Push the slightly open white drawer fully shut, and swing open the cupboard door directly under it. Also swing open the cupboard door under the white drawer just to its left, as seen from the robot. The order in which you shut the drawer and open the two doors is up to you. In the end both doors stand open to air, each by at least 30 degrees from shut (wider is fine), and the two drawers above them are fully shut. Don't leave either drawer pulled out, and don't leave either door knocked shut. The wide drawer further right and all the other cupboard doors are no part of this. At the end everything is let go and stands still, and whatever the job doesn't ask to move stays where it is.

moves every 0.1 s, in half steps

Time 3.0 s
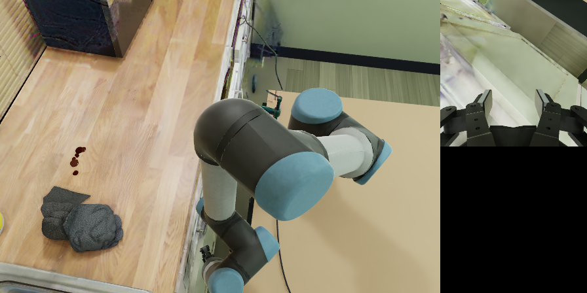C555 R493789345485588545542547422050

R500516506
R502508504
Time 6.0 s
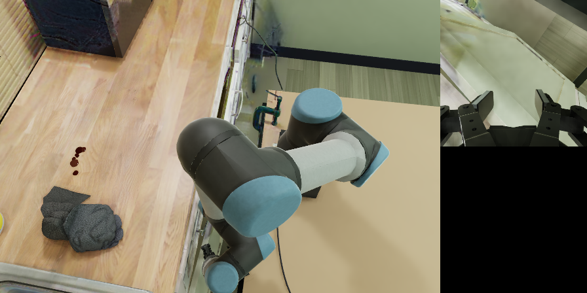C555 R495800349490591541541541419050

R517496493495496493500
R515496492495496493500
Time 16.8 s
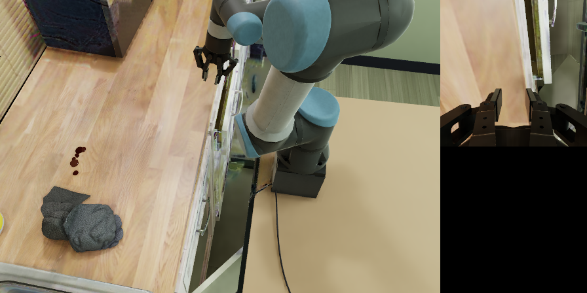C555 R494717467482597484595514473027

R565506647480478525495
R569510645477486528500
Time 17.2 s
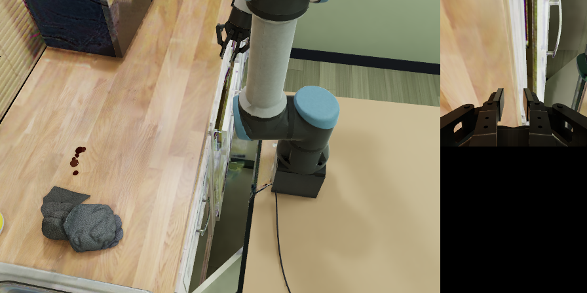C555 R507720493464588468593528475024

R598554612450528549500
R601560606446534548500
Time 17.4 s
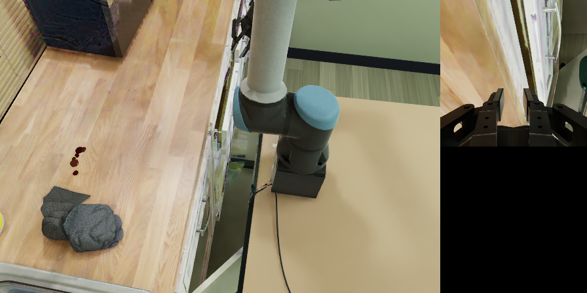C555 R516724503449575459585537462024

R600574598442540550500
R599584594440542551500
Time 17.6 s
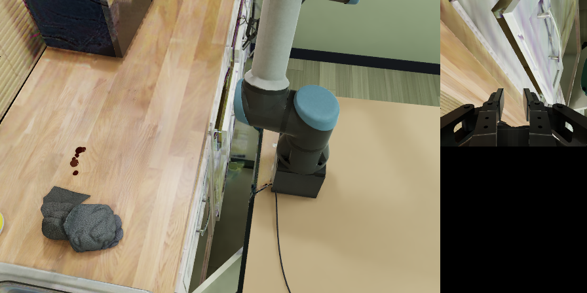C555 R525731512433558454573541444024

R576610574443542546500
R556630558446538540500
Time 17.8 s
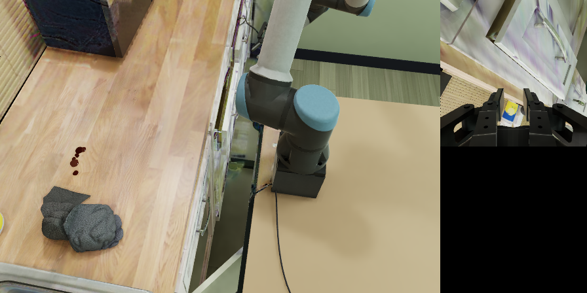C555 R532741518419539455558539429024

R521652530455532529500
R505660515460528523500
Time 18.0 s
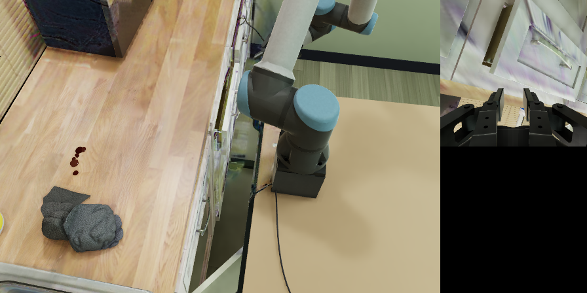C555 R534754521412525459548533418024

R487654499470520516500
R487648496474516511500
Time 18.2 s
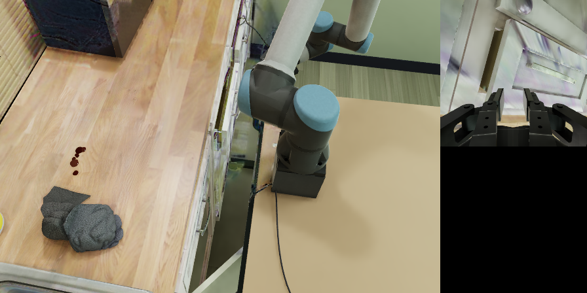C555 R533768521409517462541527413024

R487622494482512508500
R488604492485510505500
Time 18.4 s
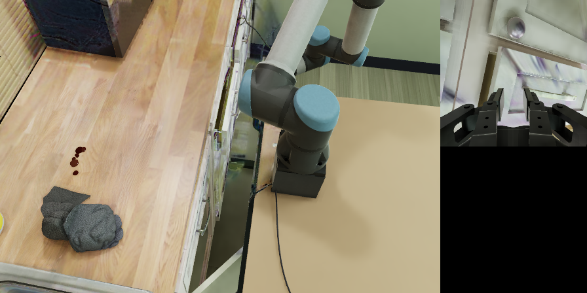C555 R532779521407512465537523410024

R493568493492506503500
R494550495493504502500
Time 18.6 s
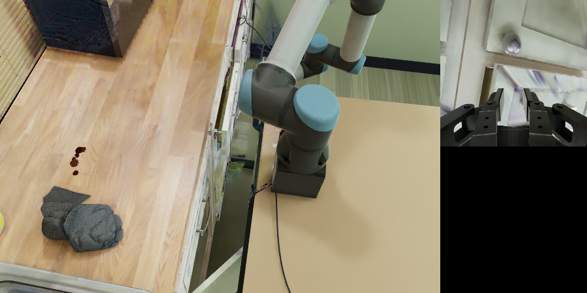C555 R531785520406511466535520409024

R497522497
R499512499
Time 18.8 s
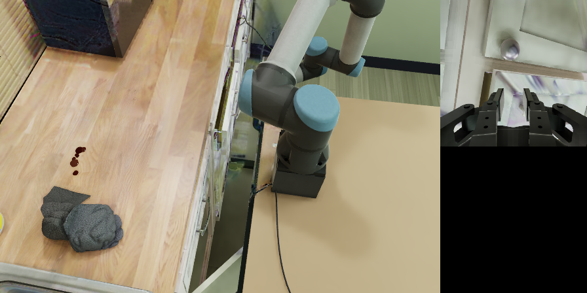C555 R531787520406510467535520408024

hold
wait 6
R485506492501506501500
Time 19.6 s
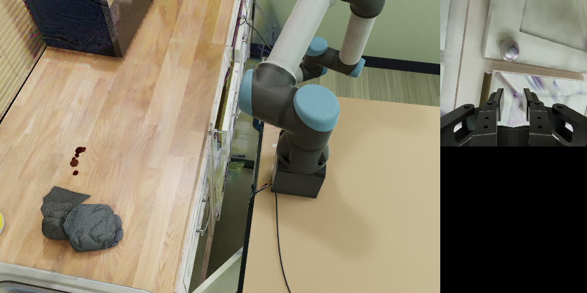C555 R531787520406510467534520408024

R469510483501510501500
R458512478500516503500
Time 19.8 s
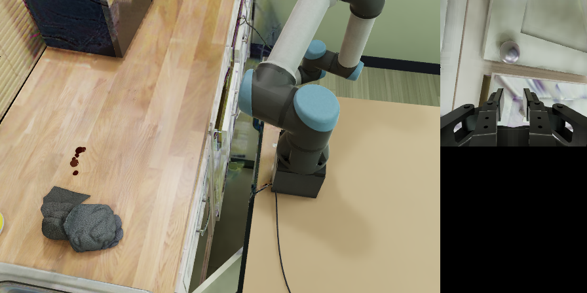C555 R528788518405510471531520407024

R456510480500516503500
R462506485500512503500
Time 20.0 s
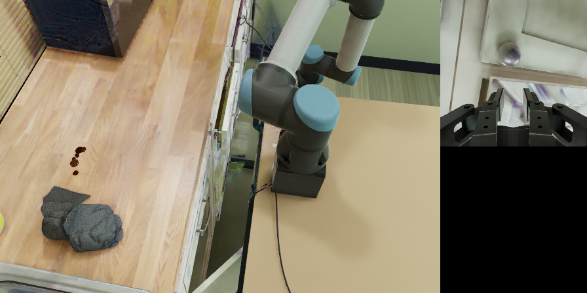C555 R525789517404509475527520406024

R468504490500508503500
R476502497
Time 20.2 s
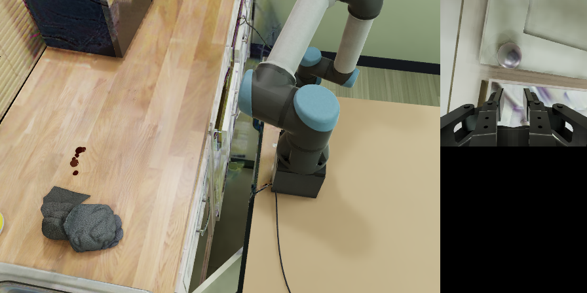C555 R522790516403508478523521405024

R479500500
R480500501
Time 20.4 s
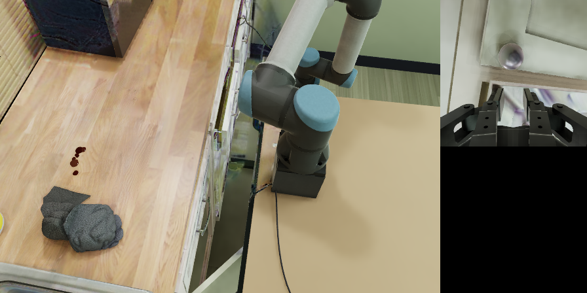C555 R520790517403508478523521405024

R482500500
R480500501
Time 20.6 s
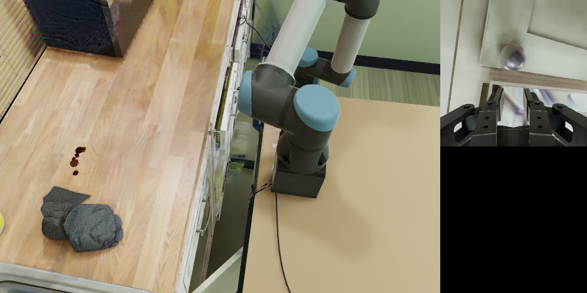C555 R519790517403508478523521405024

R480498501
R479498500
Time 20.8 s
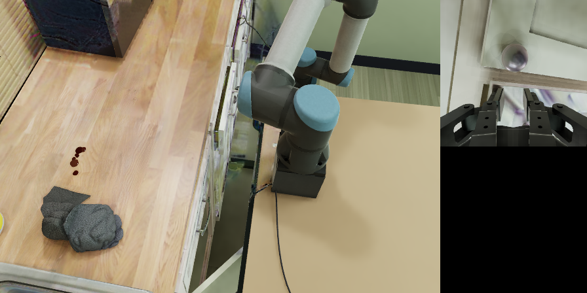C555 R517790517403508478523521405024

R479498500
R482498500
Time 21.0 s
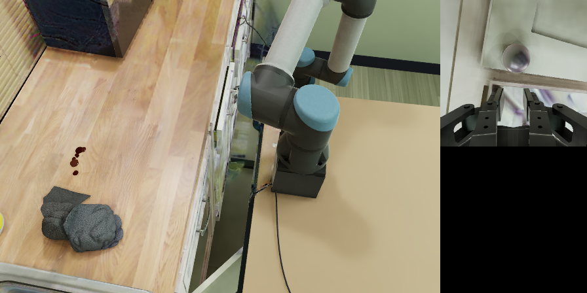C555 R515790517403508478523521405024

R483498501
R486498501
